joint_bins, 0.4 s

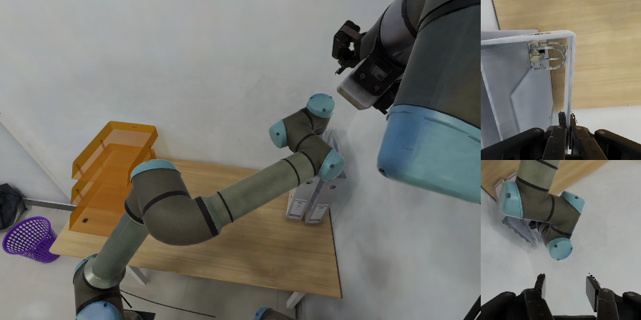R joints 74 -113 55 -80 -83 -335, 342 -227 798, 74 -6 -67, 42 82 39, 50. L joints 34 -51 42 -95 -80 -45, 607 -267 328, 27 -8 -96, 17 99 -3, 4. Camera -62 -56 986, 69 4 -73, 10 -99 4

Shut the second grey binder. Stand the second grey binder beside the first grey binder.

128 128 128 128 128 128 145 128 128 130 126 128 128 0
